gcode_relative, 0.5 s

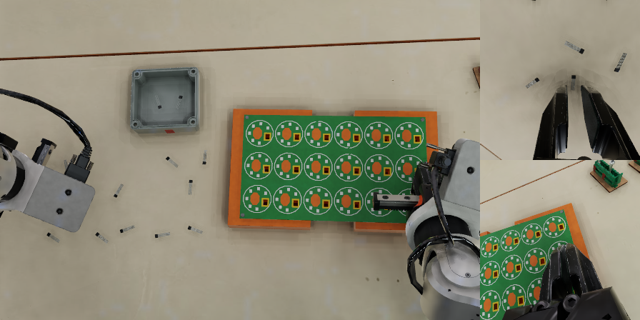R 323 -150 50, 77 -3 -64, -3 -100 0, 1. L 303 272 16, 3 -2 -100, -93 36 -3, 14. Camera 163 -12 690, 26 9 -96, 1 -100 -8

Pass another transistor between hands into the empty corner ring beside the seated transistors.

T1 G91 G1 X-0.3 Y0.3 Z-0.3 A0.0 B0.0 C0.0 S0.0
T2 G91 G1 X0.0 Y-1.3 Z-2.0 A-0.4 B0.2 C0.2 S13.8
